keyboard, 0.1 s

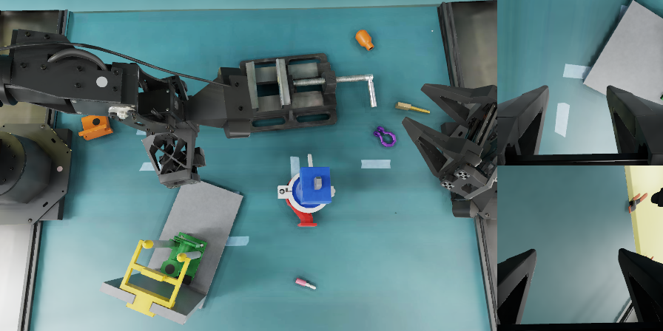R 218 416 174, -81 9 57, -58 -22 -79, 61. L -97 522 151, 17 99 -1, 16 -4 -99, 44. Camera 673, -2 97 23, 100 2 0

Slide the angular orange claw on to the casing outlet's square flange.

L> a13 f2 w4 q1 j2 x5
